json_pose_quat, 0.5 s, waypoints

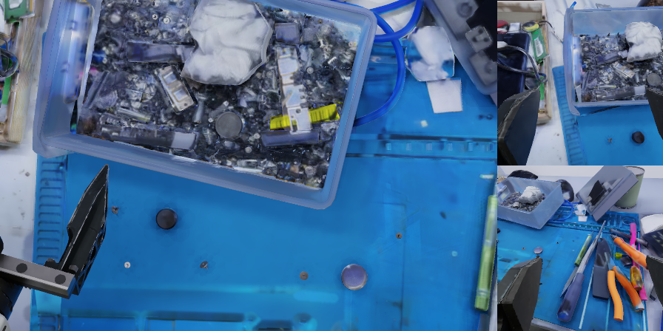R 168 -209 134, 92 27 -28, 26 -96 -4, 80. L 355 138 113, 79 -21 -58, -24 -97 3, 80. Camera 352 4 497, 1 2 -100, 3 -100 -2
{"right": {"position": [0.168, -0.209, 0.134], "rotation": [0.097, -0.795, -0.094, -0.591], "gripper": 0.080}, "left": {"position": [0.355, 0.138, 0.113], "rotation": [0.068, 0.882, -0.102, 0.454], "gripper": 0.080}}

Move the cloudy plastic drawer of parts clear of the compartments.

{"left": {"position": [0.365, 0.153, 0.124], "rotation": [0.049, 0.889, -0.093, 0.445]}}
